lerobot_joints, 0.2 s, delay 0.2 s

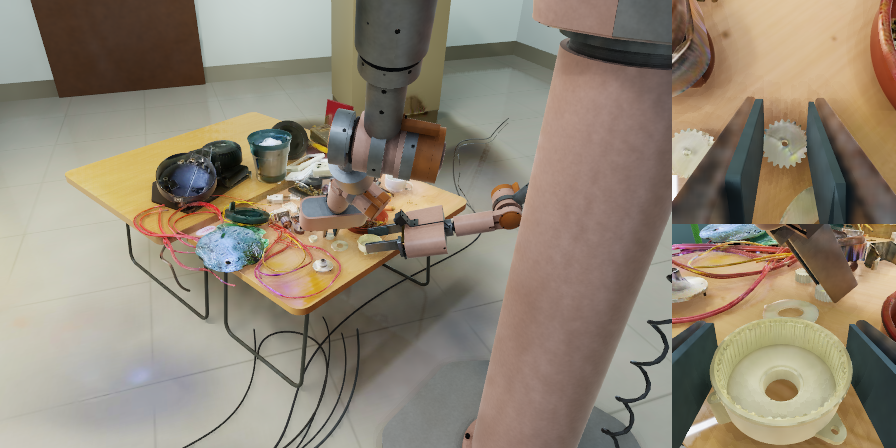R joints 109 -94 -134 -20 7 -37 7, 419 -46 29, 78 56 -27, 58 -81 0, 52. L joints -108 -108 147 -27 29 18 -49, 524 -18 19, 50 -38 -78, -60 -80 0, 17. Camera -161 687 653, 58 -62 -53, -73 -69 0
{"right_j1.pos": 109.4, "right_j2.pos": -93.5, "right_j3.pos": -133.9, "right_j4.pos": -20.3, "right_j5.pos": 7.1, "right_j6.pos": -36.7, "right_j7.pos": 6.8, "right_grip.pos": 67, "left_j1.pos": -108.4, "left_j2.pos": -108.1, "left_j3.pos": 147.5, "left_j4.pos": -26.5, "left_j5.pos": 29.4, "left_j6.pos": 17.8, "left_j7.pos": -49.4, "left_grip.pos": 22}

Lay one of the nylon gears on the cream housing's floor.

{"right_j1.pos": 109.3, "right_j2.pos": -93.5, "right_j3.pos": -133.9, "right_j4.pos": -20.1, "right_j5.pos": 7.0, "right_j6.pos": -36.6, "right_j7.pos": 6.7, "right_grip.pos": 60, "left_j1.pos": -107.7, "left_j2.pos": -105.7, "left_j3.pos": 150.2, "left_j4.pos": -33.1, "left_j5.pos": 23.4, "left_j6.pos": 21.7, "left_j7.pos": -45.7, "left_grip.pos": 17}
